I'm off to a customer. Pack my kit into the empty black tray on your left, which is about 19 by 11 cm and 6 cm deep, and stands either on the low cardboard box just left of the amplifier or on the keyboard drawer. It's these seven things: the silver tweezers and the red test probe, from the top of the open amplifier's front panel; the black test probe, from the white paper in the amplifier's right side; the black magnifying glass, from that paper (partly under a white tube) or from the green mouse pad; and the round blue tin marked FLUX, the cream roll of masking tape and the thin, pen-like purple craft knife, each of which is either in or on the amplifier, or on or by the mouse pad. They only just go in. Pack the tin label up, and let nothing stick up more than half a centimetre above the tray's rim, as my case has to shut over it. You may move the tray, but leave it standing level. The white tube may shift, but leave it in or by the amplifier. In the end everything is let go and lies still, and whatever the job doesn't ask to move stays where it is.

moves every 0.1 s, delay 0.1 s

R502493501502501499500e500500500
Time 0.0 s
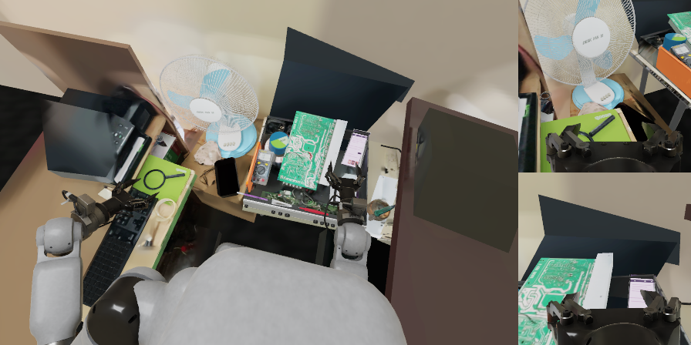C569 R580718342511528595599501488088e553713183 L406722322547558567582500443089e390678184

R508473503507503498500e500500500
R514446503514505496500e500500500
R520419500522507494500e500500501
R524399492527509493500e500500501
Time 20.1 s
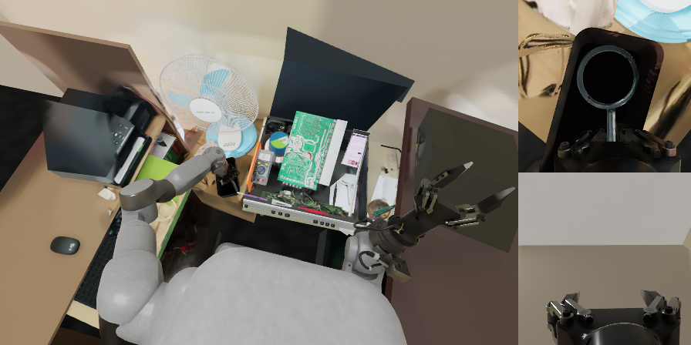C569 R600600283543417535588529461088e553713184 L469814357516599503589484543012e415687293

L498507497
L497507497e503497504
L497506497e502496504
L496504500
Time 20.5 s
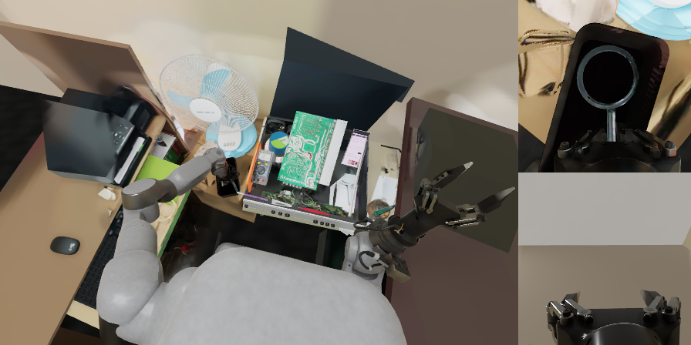C569 R600600283543417535588529461088e553713184 L469816356516599503589484543012e416687294

L498504500
L498504499
L497504499
L497504499
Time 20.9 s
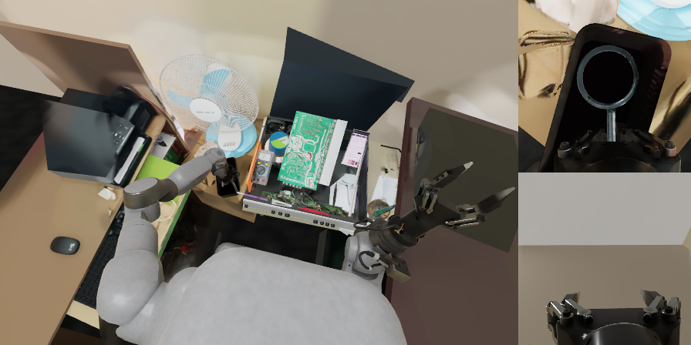C569 R600600283543417535588529461088e553713184 L469817356516599503589484543012e417687294

L498505498
L500500500
L500500500
hold
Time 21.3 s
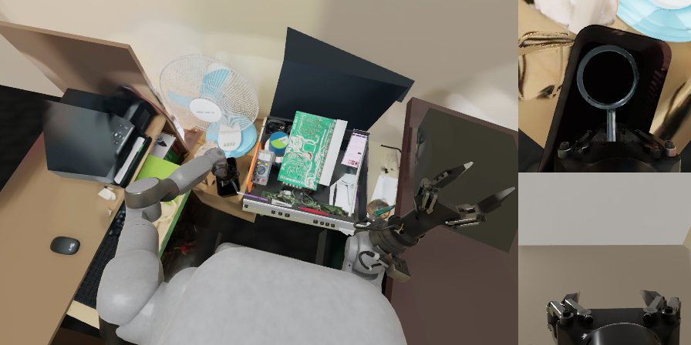C569 R600600283543417535588529461088e553713184 L470817357516599503589484543012e418687294

hold
L498501499
L498501499
L498501499500500500514
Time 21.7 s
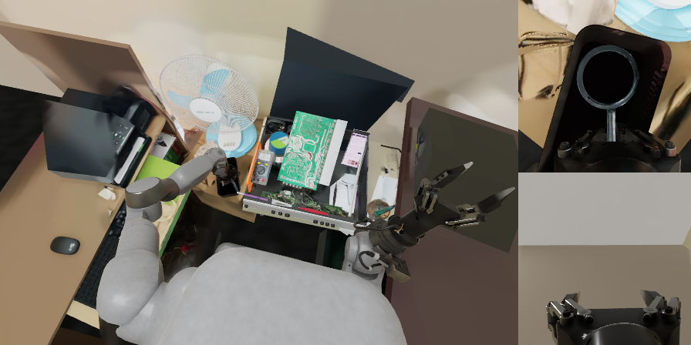C569 R600600283543417535588529461088e553713184 L470817357516599503589484543012e418687294

L499501499500500500509
L499501499500500500507
hold
hold
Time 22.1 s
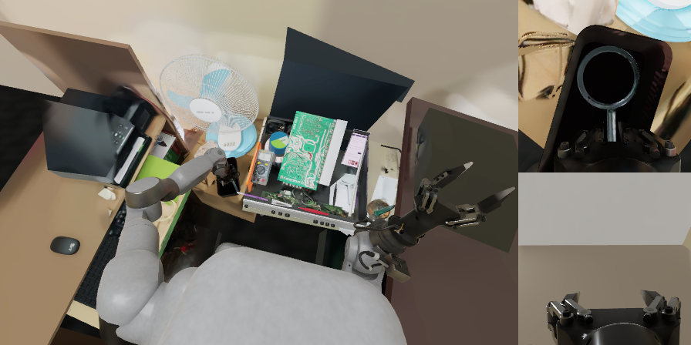C569 R600600283543417535588529461088e553713184 L470817357516599503589484543021e417687294

hold
L499491500
L498482500
L499467501
L502456502
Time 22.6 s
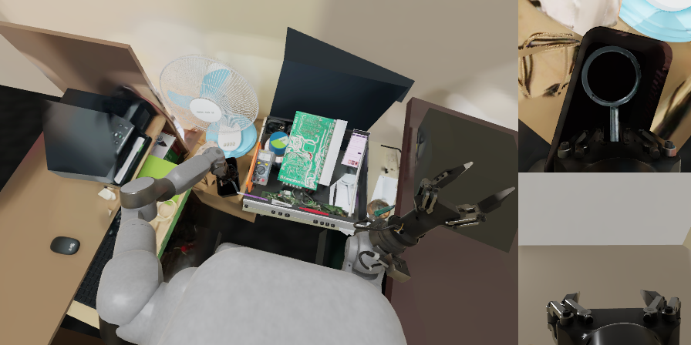C569 R600600283543417535588529461088e553713184 L468811356515599502589486543021e412684294

L504446502
L504442499
L504439498
L504439497e474488490
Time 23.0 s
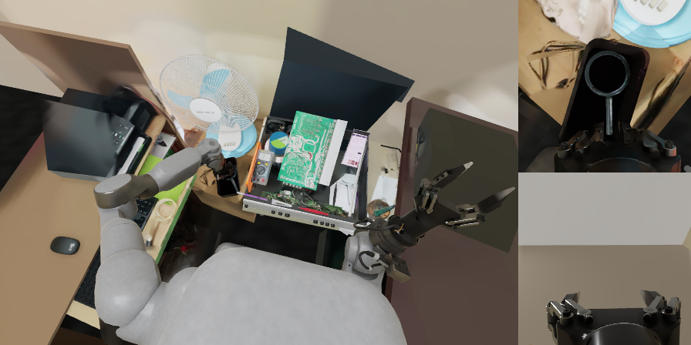C569 R600600283543417535588529461088e553713184 L467789355515599502589486544021e401677293

L504438497e477491488
L504439495
L502441495
L502441497502501499500
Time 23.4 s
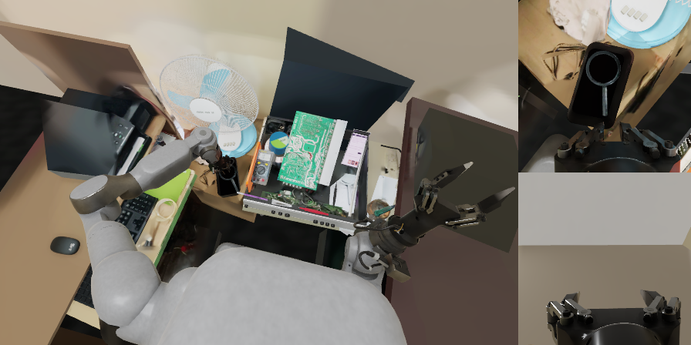C569 R600600283543417535588529461088e553713184 L467766352515599502589485543021e392672290

L504449501503505498500e488489496
L506457503504508497500e492492497
L509471505505512496540
L509480507506516497540
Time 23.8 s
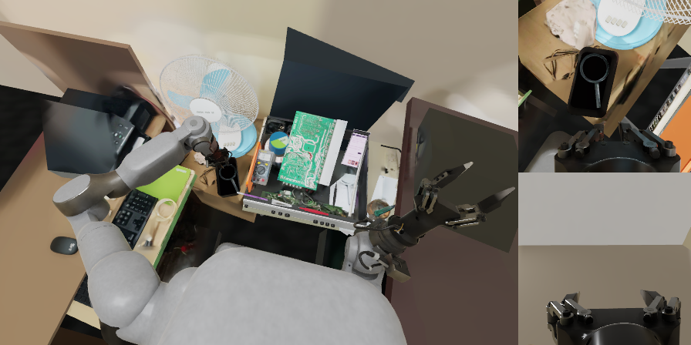C569 R600600283543417535588529461088e553713184 L469749352519598505593480532032e388667289

L511485509507517497540
L511486510507518496537
L511488509507518497526
L510488510507517498513e499487506
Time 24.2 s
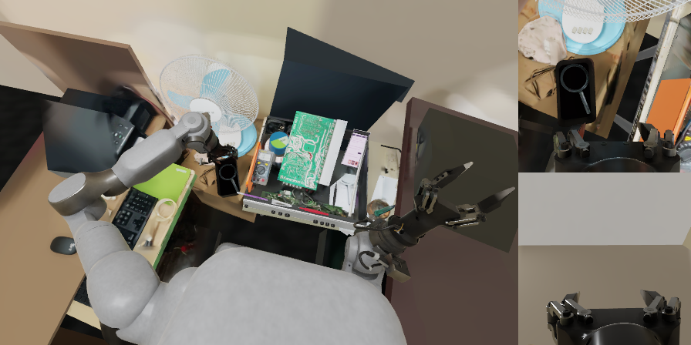C569 R600600283543417535588529461088e553713184 L474744356525596508596474505085e387662291

L512488510507517498500e495452519
L510488511508517498500
L504489512508518501500
L504489511508518501500e512432522
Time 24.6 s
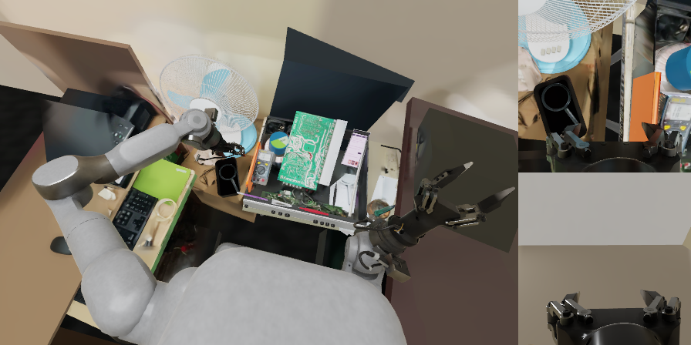C569 R600600283543417535588529461088e553713184 L481740358533594510593470477088e387645297

L506489512509518502500
L507489512509518502500
L512489509508518501500e518466512
L511489510508517501500
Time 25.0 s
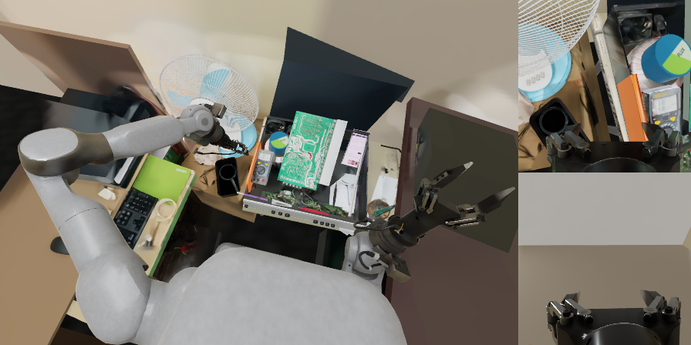C569 R600600283543417535588529461088e553713184 L485736362536593512583475450088e393627303

L513488511508517502500
L515488510507517502500e518480510
L516488510508518502500
L516489511508518502500
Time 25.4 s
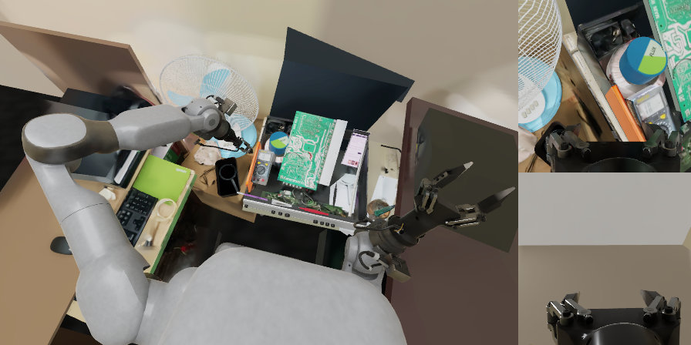C569 R600600283543417535588529461088e553713184 L492731365537592513565484425088e402618308

L518492510507518503500e526481511
L520493510507517504500e532477512
L519496511506518505500
L520499510505518505500
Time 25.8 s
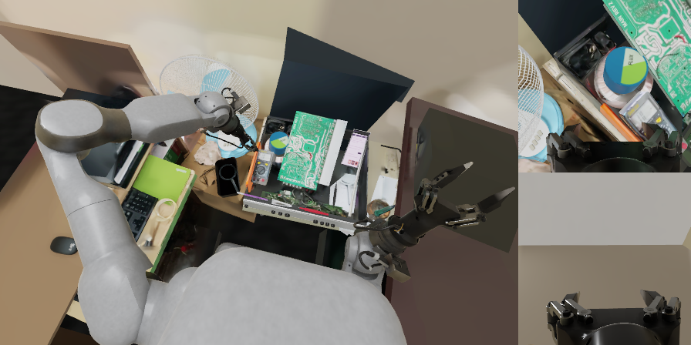C569 R600600283543417535588529461088e553713184 L499729367536593511545493411088e411612312

L522499511505517506500
L524497509504517506500e550480510
L525494509502516507500e555477508
L518492510502513508500
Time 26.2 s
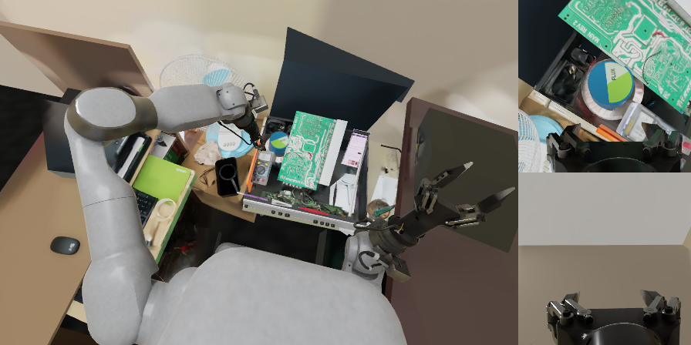C569 R600600283543417535588529461088e553713184 L509729369530595506522499402088e427608316

L516492510502510506500
L513493507501508505500e534490500
L512493506500506504500e531490499
L508493506500505503500
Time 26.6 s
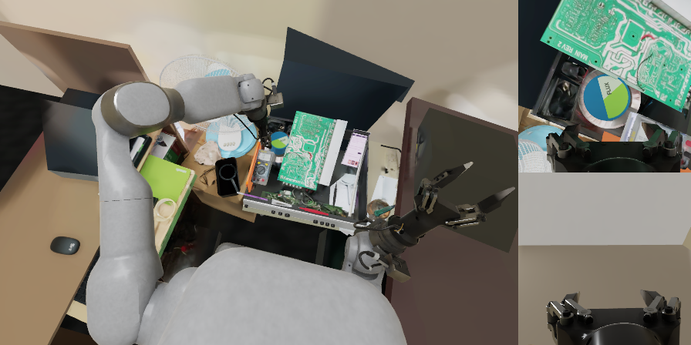C569 R600600283543417535588529461088e553713184 L515727370523597502510500400088e441604316

L506495506501504502500
L506496504501503502500
L507496502500502502500
L506496503500502502500
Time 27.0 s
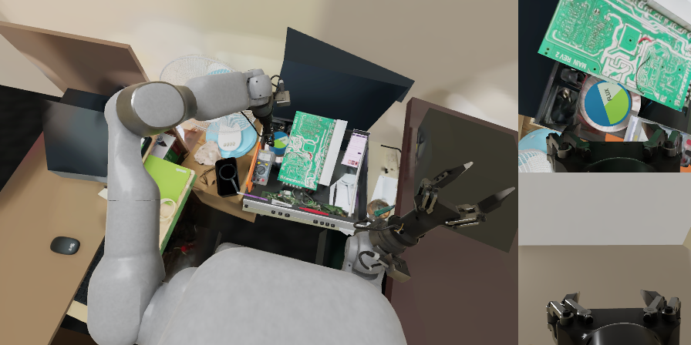C569 R600600283543417535588529461088e553713184 L517726371520598501505500400088e447603316

L505497503500503502500
L504498502
L503499502
Le506497499
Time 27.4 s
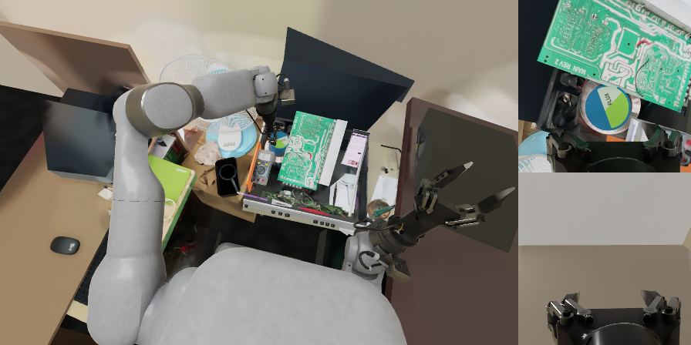C569 R600600283543417535588529461088e553713184 L518725371519598500503500400088e451603316

Le506497499
L500498501
L501498501
hold
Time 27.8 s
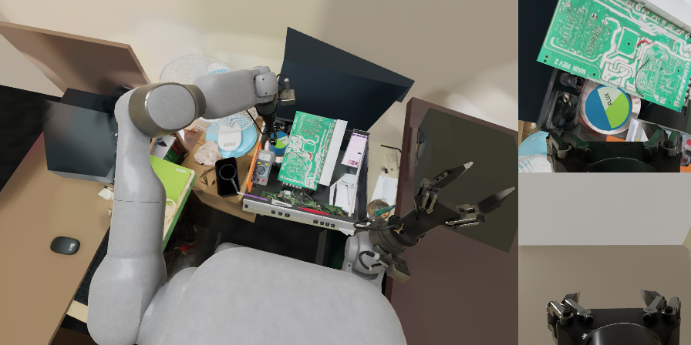C569 R600600283543417535588529461088e553713184 L519725372519598500502500400088e452603316

hold
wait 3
L506508501
L511517502500501501500
L512523501
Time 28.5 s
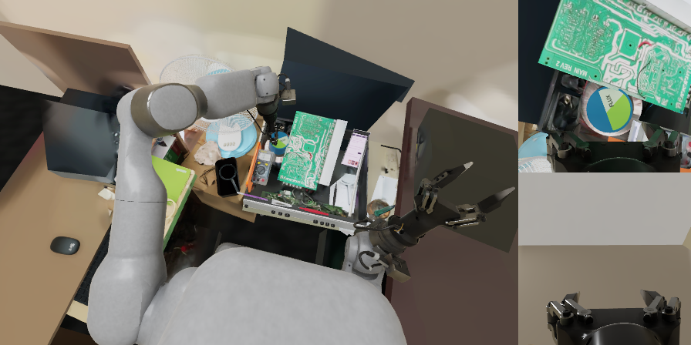C569 R600600283543417535588529461088e553713184 L521728372518598501502500400088e454604316

L509522501
L506517501
L504514501
L503512501e498514503
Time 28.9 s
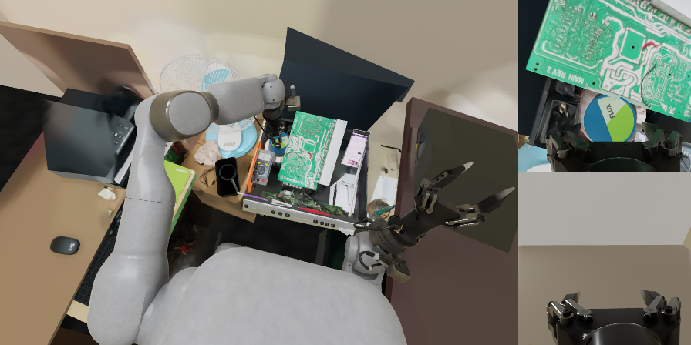C569 R600600283543417535588529461088e553713184 L524735372518598500502500400088e457610318

L502511501e497513503
L502508500
L501506501
L501505501
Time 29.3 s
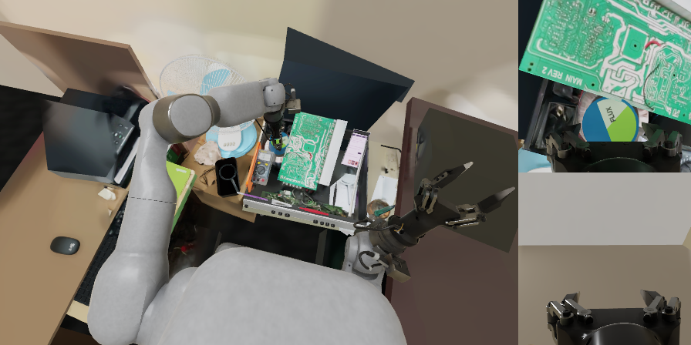C569 R600600283543417535588529461088e553713184 L524738372518598500502500400088e457614318

L501506500
L501506500
L501505500
L501504500
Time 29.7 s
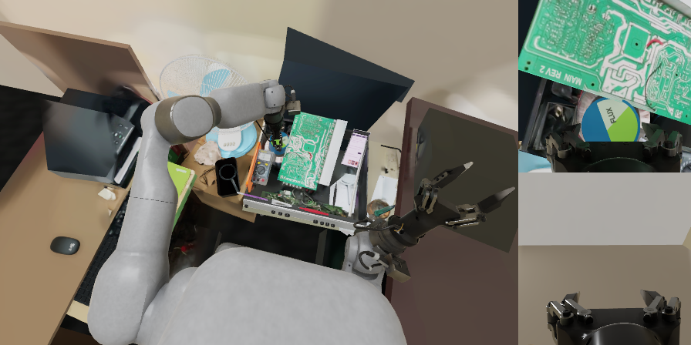C569 R600600283543417535588529461088e553713184 L524740372518598500502500400088e458615318

L501503501
L501502501500500500483
L500501500500500500483
L500501500500500500488
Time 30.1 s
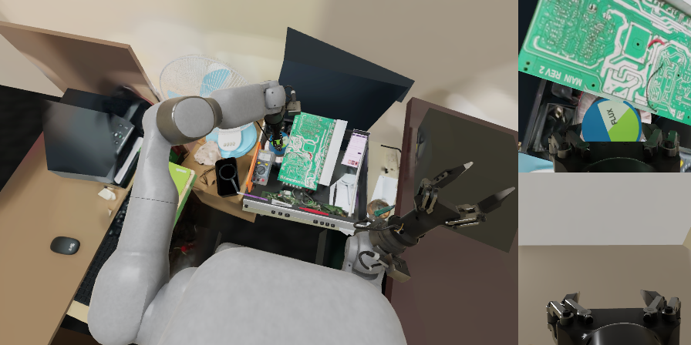C569 R600600283543417535588529461088e553713184 L525740372518598501502500400081e458616319

L500501499500500500490
L500501499500500500490
L500501499500500500490
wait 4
L497498500
L495496501
L493487502
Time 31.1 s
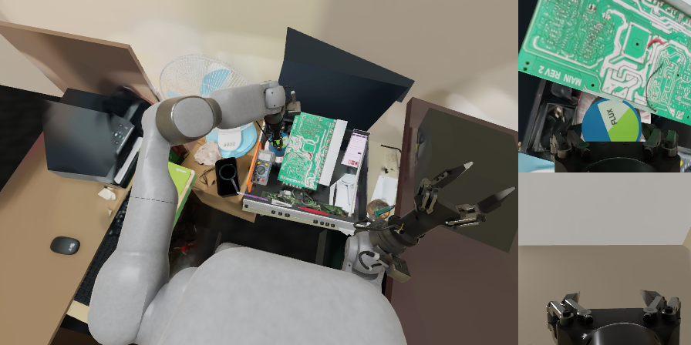C569 R600600283543417535588529461088e553713184 L524740372517598500502500400081e457614318

L494478503
L493468503501499499490
L491463502501497499490
L486465499502493496490
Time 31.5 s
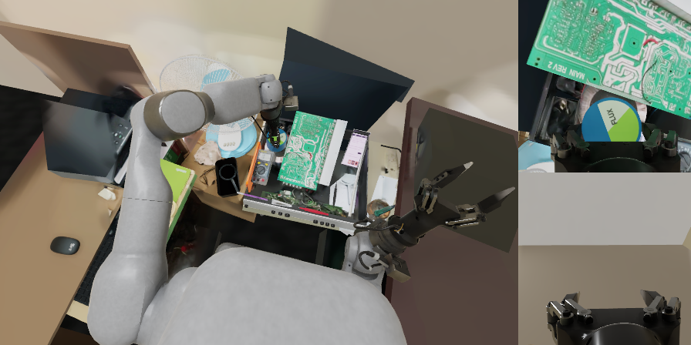C569 R600600283543417535588529461088e553713184 L520728373519598502505501400081e449607317

L481471497503490494490e455476493
L472482491502487493490
L470488489502485492490
L467494488500483493490
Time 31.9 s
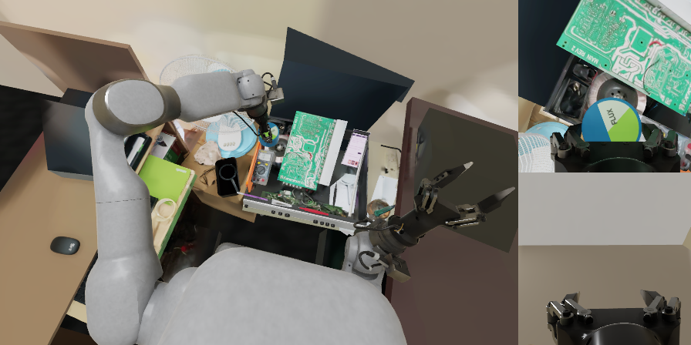C569 R600600283543417535588529461088e553713184 L510722372526596510523504403081e434600314

L468497489499482494490e464487487
L469501491499482496490e475486487
L465504494499482498490
L467510495497482498490
